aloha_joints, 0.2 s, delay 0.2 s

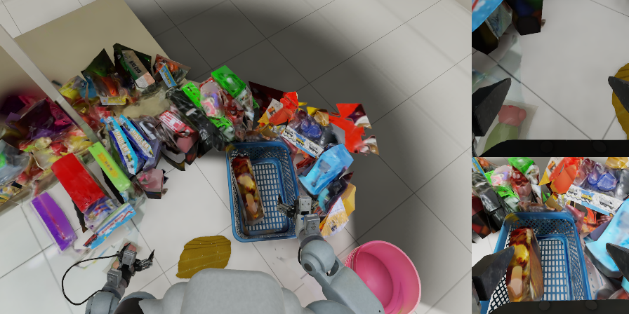R joints -85 39 18 138 59 -31 39, 419 -202 389, 82 13 -56, 15 -99 -1, 101. L joints 124 -62 -47 -105 -25 -2 16, 224 375 163, 75 -16 -64, -20 -98 0, 101. Camera 79 4 1519, 38 1 -92, 5 -100 1
[2.161, -1.075, -0.820, -1.826, -0.432, -0.042, 0.275, 1.00, -1.486, 0.684, 0.312, 2.409, 1.023, -0.545, 0.685, 1.00]

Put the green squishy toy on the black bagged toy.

[2.147, -0.977, -0.887, -1.511, -0.502, -0.201, 0.467, 1.00, -1.486, 0.684, 0.312, 2.409, 1.023, -0.545, 0.685, 1.00]
